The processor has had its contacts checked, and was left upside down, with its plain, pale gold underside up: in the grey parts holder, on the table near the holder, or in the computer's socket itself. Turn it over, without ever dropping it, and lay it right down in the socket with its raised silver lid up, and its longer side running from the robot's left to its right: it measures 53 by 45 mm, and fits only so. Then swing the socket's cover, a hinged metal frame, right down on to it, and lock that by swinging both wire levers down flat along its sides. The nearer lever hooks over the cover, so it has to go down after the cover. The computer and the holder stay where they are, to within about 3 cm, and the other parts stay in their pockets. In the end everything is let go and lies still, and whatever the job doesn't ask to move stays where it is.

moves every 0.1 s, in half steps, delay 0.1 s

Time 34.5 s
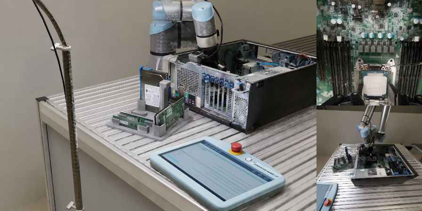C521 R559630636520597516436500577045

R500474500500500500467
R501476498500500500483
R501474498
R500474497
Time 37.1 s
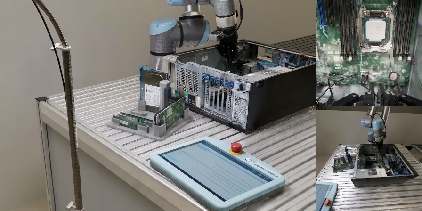C521 R578616651520597516436500577011

R487512494
R480504486
R474504482
R482502487
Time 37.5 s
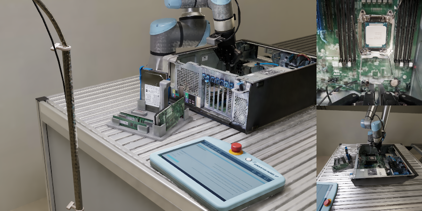C521 R576618649520597516436500577011

R482498487
R480496486
R475494480
R482496485
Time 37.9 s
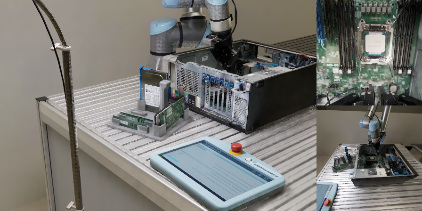C521 R572618646520597517436500577011

R482496485
R479500485
R473500479
R480500483
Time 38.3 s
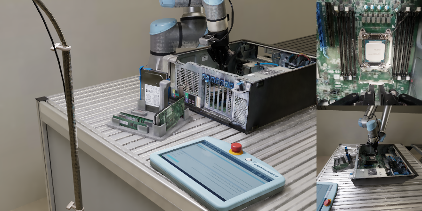C521 R568618643520597517436500577011

R482504485
R480508486
R474512482
R482510487
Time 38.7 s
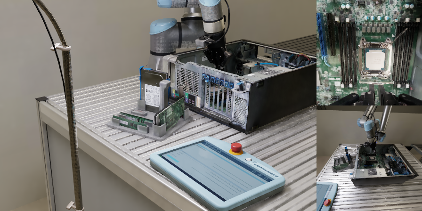C521 R564618640520597516436500577011

R484514488
R484518488
R479522485
R484516491
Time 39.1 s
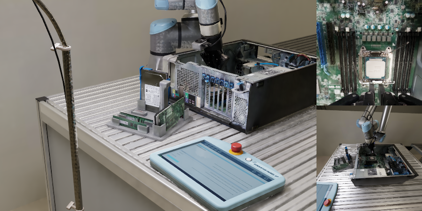C521 R561621637520597516436500577011

R486518492
R486522492
R484528488
R487520494
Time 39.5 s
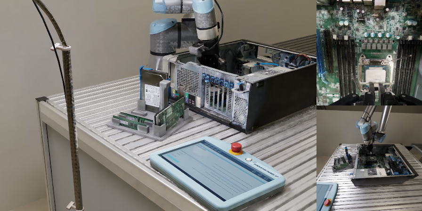C521 R559624635520597516436500577011

R491520496
R492520497
R492524497
R492522497
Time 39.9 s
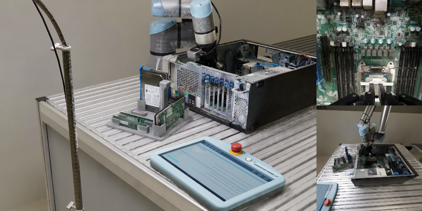C521 R557627634520597516436500577011

R494520498
R496516499
R497514500
R498512503
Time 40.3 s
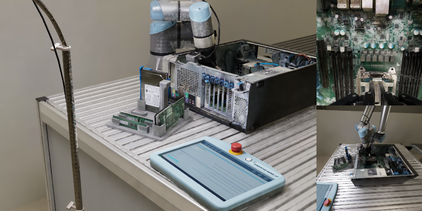C521 R556631633520597516436500577011

R498510503
R499506504
R499504502
R500504503
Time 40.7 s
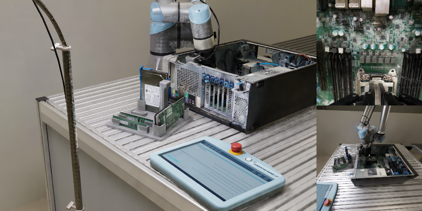C521 R556632633520597516436500577011

hold
hold
hold
R499490502
R499480502
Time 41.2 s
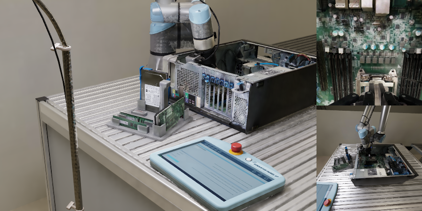C521 R556632633520597516437500577011

R499470502
R500470500
R500480500
R498490499
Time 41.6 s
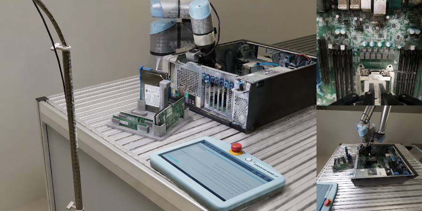C521 R556628633520597517436500577011

R500500500
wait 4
R470484474489500512500
R411450425471500534500
R389430405465500544500
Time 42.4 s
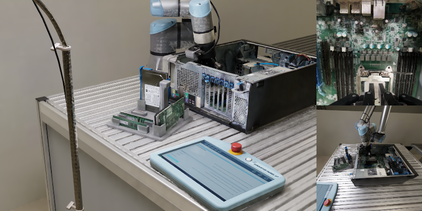C521 R555627632519597516436500577011

R426450438478500528500
R479482481493500510500
hold
hold
